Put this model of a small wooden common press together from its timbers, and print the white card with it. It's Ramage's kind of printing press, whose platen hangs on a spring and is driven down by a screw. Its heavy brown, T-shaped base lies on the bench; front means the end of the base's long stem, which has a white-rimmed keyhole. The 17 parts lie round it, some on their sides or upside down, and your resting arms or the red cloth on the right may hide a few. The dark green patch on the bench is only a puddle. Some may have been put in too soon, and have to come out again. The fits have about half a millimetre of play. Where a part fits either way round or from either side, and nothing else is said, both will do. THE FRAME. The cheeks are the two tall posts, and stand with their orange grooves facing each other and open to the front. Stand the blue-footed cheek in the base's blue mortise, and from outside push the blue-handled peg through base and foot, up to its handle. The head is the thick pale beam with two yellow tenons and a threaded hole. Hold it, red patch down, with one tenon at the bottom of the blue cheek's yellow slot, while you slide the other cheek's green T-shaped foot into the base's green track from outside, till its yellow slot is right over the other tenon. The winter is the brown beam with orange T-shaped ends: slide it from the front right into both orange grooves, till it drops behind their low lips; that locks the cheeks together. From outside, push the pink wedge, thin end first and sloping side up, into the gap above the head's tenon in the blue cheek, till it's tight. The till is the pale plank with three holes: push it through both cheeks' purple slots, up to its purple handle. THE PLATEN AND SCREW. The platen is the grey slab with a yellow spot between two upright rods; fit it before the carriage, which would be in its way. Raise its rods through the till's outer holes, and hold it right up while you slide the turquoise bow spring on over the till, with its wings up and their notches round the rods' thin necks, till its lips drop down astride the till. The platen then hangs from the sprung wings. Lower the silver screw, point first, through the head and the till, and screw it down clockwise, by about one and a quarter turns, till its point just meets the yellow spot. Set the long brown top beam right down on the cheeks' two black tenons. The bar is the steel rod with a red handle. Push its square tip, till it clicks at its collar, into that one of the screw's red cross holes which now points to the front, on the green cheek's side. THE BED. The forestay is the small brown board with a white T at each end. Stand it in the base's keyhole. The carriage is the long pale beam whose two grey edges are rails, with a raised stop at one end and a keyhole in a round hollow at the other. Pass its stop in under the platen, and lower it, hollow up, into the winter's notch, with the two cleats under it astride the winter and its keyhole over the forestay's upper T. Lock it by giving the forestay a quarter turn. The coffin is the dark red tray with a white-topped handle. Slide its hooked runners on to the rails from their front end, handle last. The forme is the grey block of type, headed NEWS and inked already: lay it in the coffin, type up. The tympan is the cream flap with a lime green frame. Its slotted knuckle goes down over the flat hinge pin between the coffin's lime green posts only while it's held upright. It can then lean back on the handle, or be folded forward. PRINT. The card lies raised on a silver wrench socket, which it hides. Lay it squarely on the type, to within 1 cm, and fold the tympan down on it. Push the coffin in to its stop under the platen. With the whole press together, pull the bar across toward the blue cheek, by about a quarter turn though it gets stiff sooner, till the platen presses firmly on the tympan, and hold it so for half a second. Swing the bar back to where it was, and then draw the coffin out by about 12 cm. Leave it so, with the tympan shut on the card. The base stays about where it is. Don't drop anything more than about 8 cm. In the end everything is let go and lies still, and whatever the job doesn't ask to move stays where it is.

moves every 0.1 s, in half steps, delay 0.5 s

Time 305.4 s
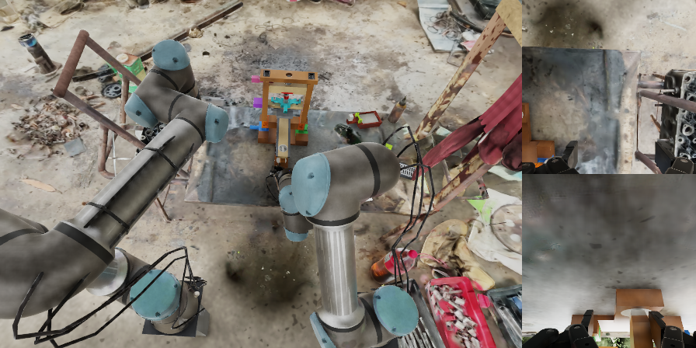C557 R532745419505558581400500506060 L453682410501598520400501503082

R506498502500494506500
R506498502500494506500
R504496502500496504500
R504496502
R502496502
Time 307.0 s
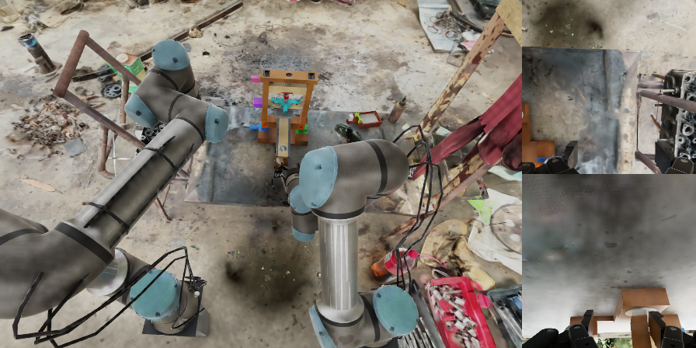C557 R534745419498558581400495501060 L453682410501598520400501503082

R523506511499478514500
R523506515497478516500
R523506517497476516500
R521506519495476518500
R519506521495476518500
R517506521495478518500
R515506523495478518500
R511506522495482514500
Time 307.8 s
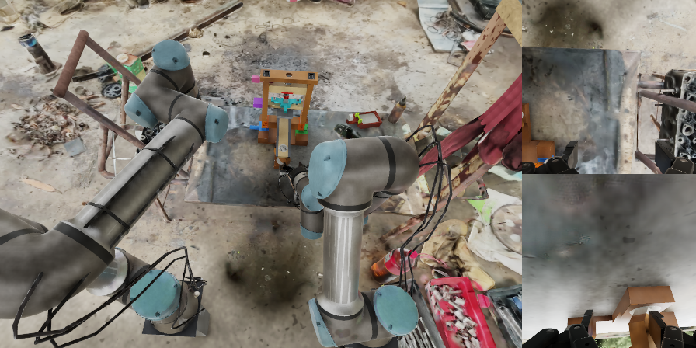C557 R537745421486558580401488491060 L453682410501598520400501503082

R509504518495486512500
R507506514496490508500
R505504512496492506500
R502504508498494504500
R502504506
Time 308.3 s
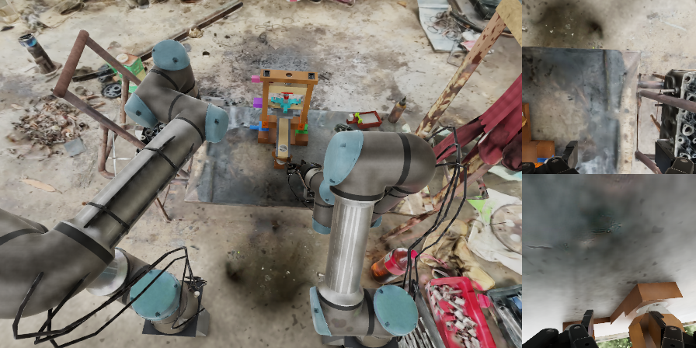C557 R539746424471558576404479480060 L453682410501598520400501503082

R500502504
hold
hold
hold
hold
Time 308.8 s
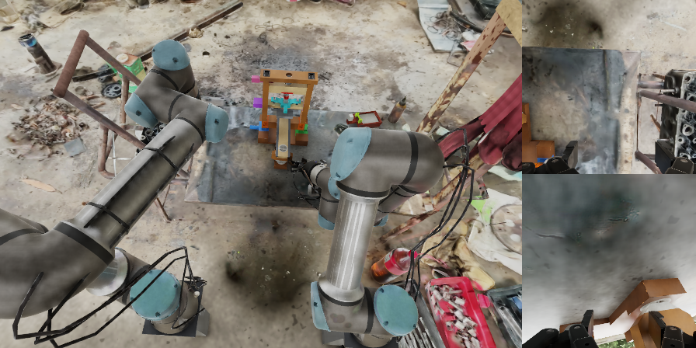C557 R540746425465558574406475475060 L453682410501598520400501503082

hold
hold
hold
hold
R511482475
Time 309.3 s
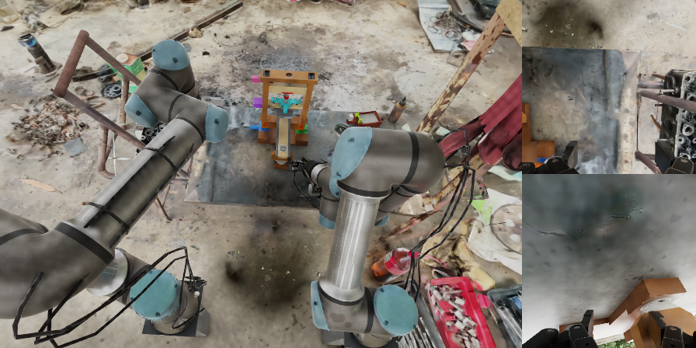C557 R540747426464558573407474475060 L453682410501598520400501503082

R524464453
R530456449498494494484
R532454450496488490484
R537458480491472474484
R545462510484458463490
R565464553480442447490
R582462588475428435500
R601458617471420427500
R616452637468414423500
R629448650468410419500
